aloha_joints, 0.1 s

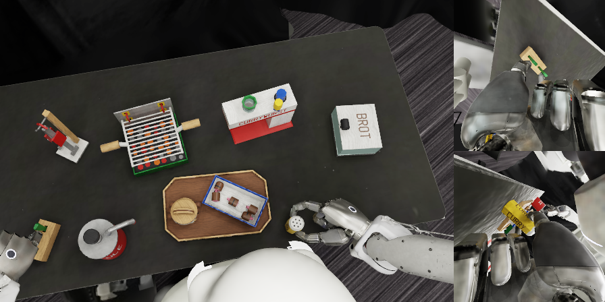R joints 74 -67 -49 99 -61 -38 34, 288 -142 49, -9 86 -51, -99 -11 0, 33, tips -43 -80 200, -40 -123 201, -17 -80 100, 3 -81 94, 21 -87 83. L joints 147 -62 -128 110 -130 -31 -32, 282 504 110, 19 39 -90, 94 -33 6, 34, tips -36 82 198, -35 124 199, -12 79 100, 8 81 93, 26 87 83. Camera 179 44 1070, 30 -3 -95, -9 -100 0
[2.569, -1.087, -2.234, 1.919, -2.275, -0.543, -0.562, 0.35, -0.036, 0.082, 0.198, -0.035, 0.124, 0.199, -0.012, 0.079, 0.100, 0.008, 0.081, 0.093, 0.026, 0.087, 0.083, 1.295, -1.167, -0.849, 1.730, -1.068, -0.658, 0.585, 0.35, -0.043, -0.080, 0.200, -0.040, -0.123, 0.201, -0.017, -0.080, 0.100, 0.003, -0.081, 0.094, 0.021, -0.087, 0.083]

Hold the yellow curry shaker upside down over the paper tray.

[2.569, -1.087, -2.234, 1.919, -2.275, -0.543, -0.562, 0.37, -0.036, 0.082, 0.198, -0.034, 0.123, 0.199, -0.012, 0.080, 0.100, 0.008, 0.081, 0.093, 0.026, 0.087, 0.083, 1.352, -1.216, -0.861, 1.790, -1.100, -0.620, 0.551, 0.00, -0.043, -0.080, 0.200, -0.040, -0.123, 0.201, -0.017, -0.080, 0.100, 0.003, -0.081, 0.093, 0.021, -0.087, 0.083]
